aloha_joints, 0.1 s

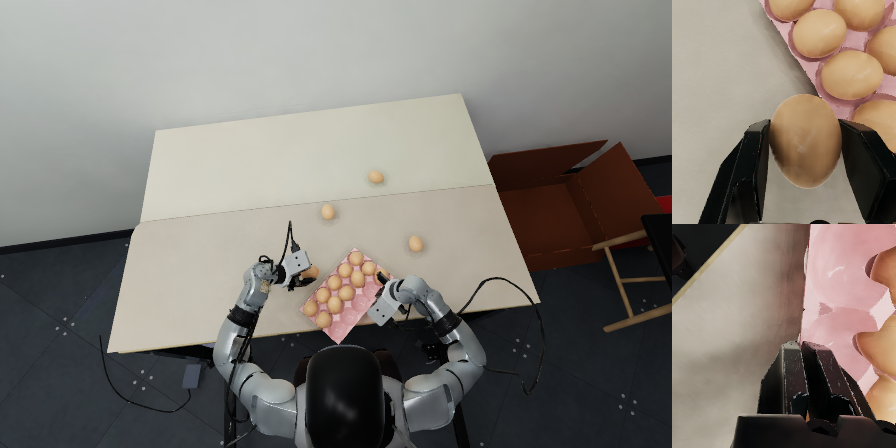R joints -32 -45 24 -12 -23 -14 80, 252 -100 42, 9 36 -93, 64 69 33, 3. L joints -45 49 -25 1 -17 42 -63, 319 81 68, 21 -70 -68, -95 -30 2, 39. Camera 48 24 1025, 39 -2 -92, -4 -100 0
[-0.791, 0.859, -0.443, 0.015, -0.292, 0.729, -1.105, 0.47, -0.559, -0.783, 0.421, -0.201, -0.398, -0.246, 1.395, 0.04]

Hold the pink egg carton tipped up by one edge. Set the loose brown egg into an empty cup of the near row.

[-0.702, 0.942, -0.406, -0.319, -0.366, 0.796, -1.149, 0.39, -0.635, -0.850, 0.516, -0.214, -0.334, -0.179, 1.380, 0.00]
